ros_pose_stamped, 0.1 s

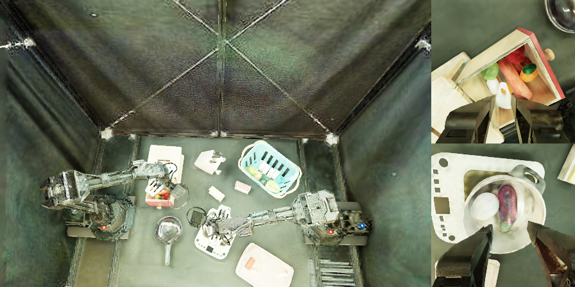R -39 -9 115, 16 6 -99, 95 -29 14, 42. L 128 250 119, 3 15 -99, -83 55 5, 20. Camera -210 6 1259, 43 1 -90, 3 -100 0
right_pose: {position: {x: -0.0388, y: -0.0085, z: 0.1152}, orientation: {x: 0.799, y: 0.595, z: 0.081, w: 0.024}}
right_gripper: {position: 0.0420}
left_pose: {position: {x: 0.1281, y: 0.2505, z: 0.1189}, orientation: {x: -0.470, y: 0.879, z: 0.057, w: 0.049}}
left_gripper: {position: 0.0199}

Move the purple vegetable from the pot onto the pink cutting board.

right_pose: {position: {x: -0.0351, y: -0.0064, z: 0.0923}, orientation: {x: 0.797, y: 0.598, z: 0.084, w: 0.020}}
right_gripper: {position: 0.0425}
left_pose: {position: {x: 0.1282, y: 0.2504, z: 0.1190}, orientation: {x: -0.470, y: 0.879, z: 0.056, w: 0.050}}
left_gripper: {position: 0.0193}
